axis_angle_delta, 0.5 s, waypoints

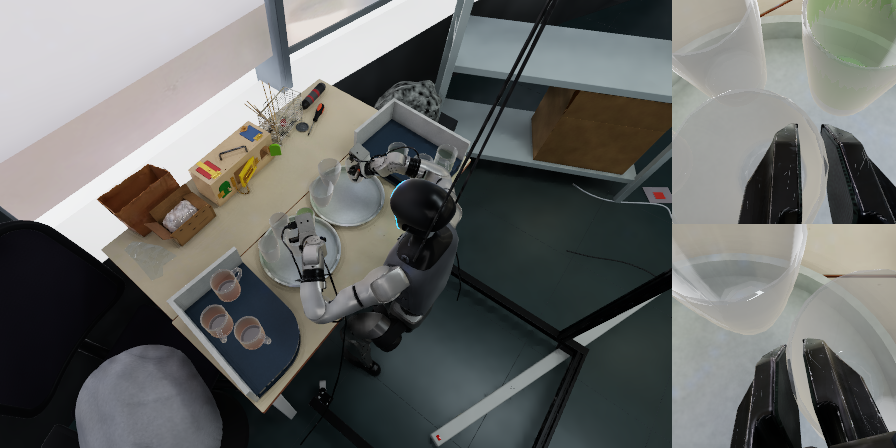R 394 -202 86, 76 7 -65, 26 -95 20, 8. L 343 102 90, 68 -33 -65, -49 -87 -6, 10. Camera -148 498 1164, 34 -39 -85, -76 -65 0

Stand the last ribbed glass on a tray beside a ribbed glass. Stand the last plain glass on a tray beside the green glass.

right position: 0.1 0.0 0.0; rotation: 0.99 0.13 -0.09 0.8; gripper: 0.0
left position: 0.0 -0.3 -0.2; rotation: 0.22 0.07 -0.97 1.2; gripper: 0.0
